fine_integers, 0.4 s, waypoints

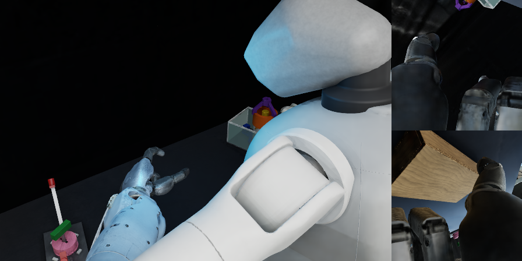R 241 -260 50, -7 33 -94, -98 -21 0, 92, tips -67 -40 198, -69 -147 199, -27 -76 98, -7 -80 92, 11 -87 83. L 365 129 232, 9 -91 -40, 100 8 4, 75, tips -59 54 199, -60 143 200, -22 76 100, -3 78 94, 16 85 83. Camera -194 547 797, 63 -56 -55, -66 -75 0
24061,-26048,5023,-22522,18305,3934,9230,-6737,-3962,19838,-6858,-14735,19935,-2729,-7558,9802,-713,-7991,9237,1070,-8717,8327,36509,12855,23160,14401,15253,-9052,7542,-5889,5434,19944,-5960,14307,19969,-2211,7583,9962,-265,7764,9443,1577,8460,8331

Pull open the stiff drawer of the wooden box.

23909,-25771,5027,-22490,18270,3942,9498,-6729,-3990,19846,-6839,-14700,19944,-2724,-7552,9808,-713,-7991,9237,1064,-8728,8320,36492,12836,23149,14405,15260,-9043,7705,-5883,5504,19950,-5935,14257,19975,-2207,7577,9969,-269,7771,9436,1571,8469,8324
